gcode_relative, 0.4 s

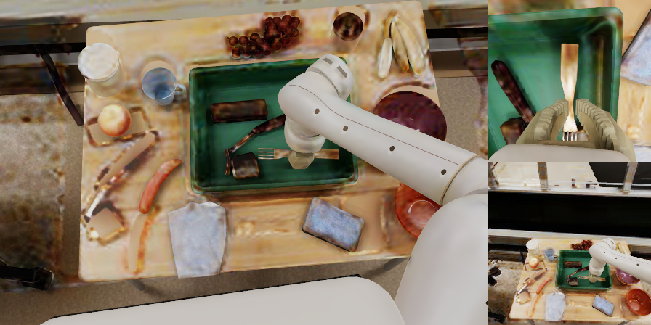R 524 -179 65, 0 -1 -100, -99 15 0, 17. Camera 134 -12 1250, 31 -4 -95, -13 -99 0

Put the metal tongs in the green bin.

G91 G1 X4.4 Y-2.0 Z-14.4 A0.0 B0.1 C-0.4 S0.0
